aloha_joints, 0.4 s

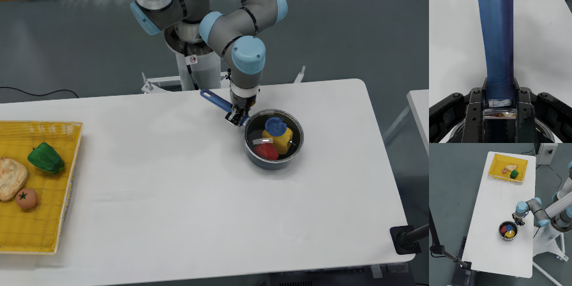R joints 153 -96 -123 -52 90 163, 325 335 75, 0 -1 -100, -98 18 0, 35. Camera 841 521 1020, -39 -21 -90, -44 90 -2
[2.663, -1.676, -2.140, -0.913, 1.568, 2.850, 0.40]

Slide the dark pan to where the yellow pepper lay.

[2.739, -1.660, -2.152, -0.911, 1.572, 2.926, 0.00]
